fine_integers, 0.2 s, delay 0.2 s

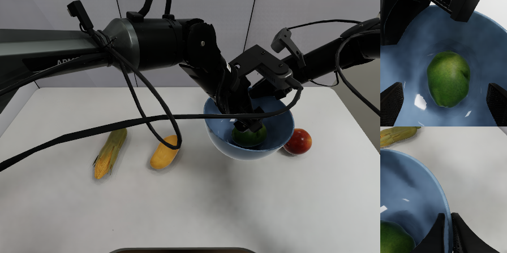R 401 -176 194, 17 72 -68, 89 -40 -20, 5. L 307 -130 217, 20 -55 -81, -94 -35 1, 84. Camera -5 -10 533, 65 0 -76, -1 -100 0
40130,-17555,19402,-21086,-12312,-7395,549,30742,-13043,21668,22125,-15240,7167,8390

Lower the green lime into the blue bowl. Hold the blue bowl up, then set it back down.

40799,-17532,17636,-21214,-12150,-7471,0,32666,-9314,28437,21692,-13772,8893,8508
